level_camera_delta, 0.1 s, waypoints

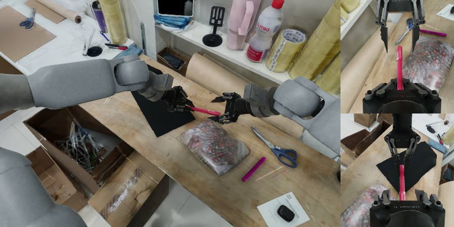R 144 622 430, -53 74 41, 23 -34 91, 58. L 85 653 457, 67 73 11, -22 35 -91, 13. Camera 820, 0 83 55, 100 0 0

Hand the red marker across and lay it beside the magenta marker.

R498504503500501500479 L501499500500500500487
